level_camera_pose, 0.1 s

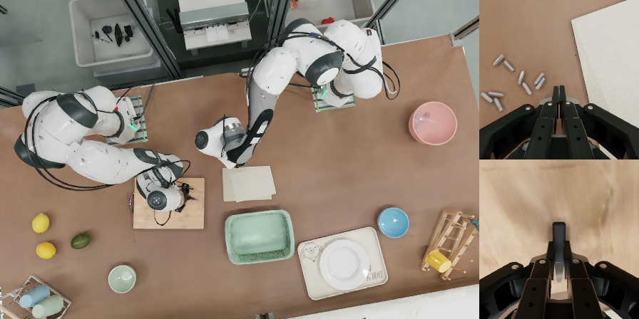R -249 1348 -75, 12 99 -3, 28 0 96, 12. L 22 1334 114, 47 88 -10, -15 -3 -99, 4. Camera 1380, 0 100 8, 100 0 0
R438837231512599497528500596012 L506834279547588490485497401004

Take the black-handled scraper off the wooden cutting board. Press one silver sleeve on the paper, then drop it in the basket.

R438835231512599497528500596000 L504829273535594495487500401000
